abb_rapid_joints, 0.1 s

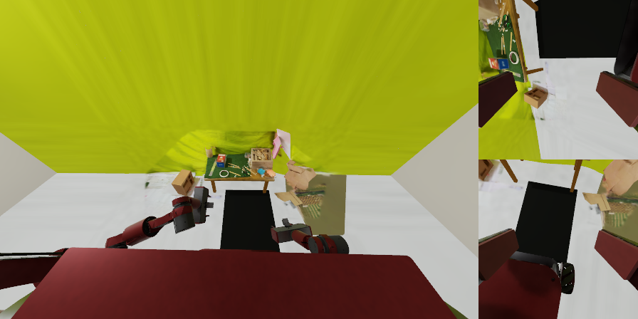R joints 86 -94 -95 -113 -1 78 -7, 369 -227 214, 52 9 -85, 18 -98 0, 92. L joints -103 -83 161 -120 7 104 22, 449 174 275, 42 -10 -90, -91 0 -42, 91. Torso joints 348. Base. Camera 91 -1 965, 73 1 -68, 2 -100 1
T_ROB_R: MoveAbsJ [86.1,-94.2,-94.7,-113.2,-0.9,78.3,-7.2], vmax, fine, tool0;
T_ROB_R: g_MoveTo 91.7;
T_ROB_L: MoveAbsJ [-102.7,-82.8,161.2,-120.2,7.5,103.6,21.5], vmax, fine, tool0;
T_ROB_L: g_MoveTo 91.5;
Set_torso [348.0];
Set_base [0.0,0.0,0.0];

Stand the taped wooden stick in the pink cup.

Set_base [9.7,-0.7,0.0];
